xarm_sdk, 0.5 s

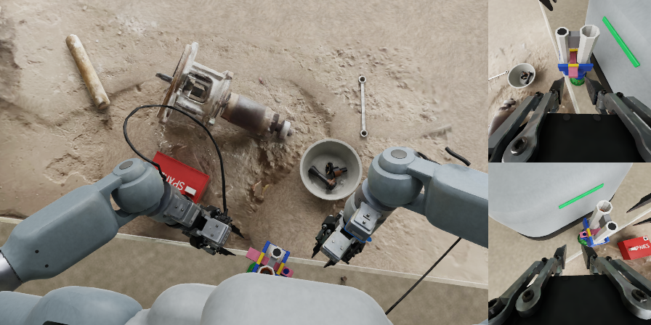R 168 -109 358, -48 28 -83, 49 87 1, 31. L 176 71 327, -22 -64 -73, -95 33 0, 39. Camera 100 44 1551, 21 3 -98, 14 -99 0
right.set_servo_cartesian([168.2, -108.6, 358.3, 179.5, -33.8, 150.7])
right.set_gripper_position(258)
left.set_servo_cartesian([176.0, 71.5, 327.5, -179.8, -42.8, -109.2])
left.set_gripper_position(327)

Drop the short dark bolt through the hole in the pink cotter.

right.set_servo_cartesian([169.1, -192.4, 234.0, 179.9, -33.3, 140.6])
right.set_gripper_position(249)
left.set_servo_cartesian([176.0, 71.6, 327.5, -179.8, -42.8, -109.2])
left.set_gripper_position(336)
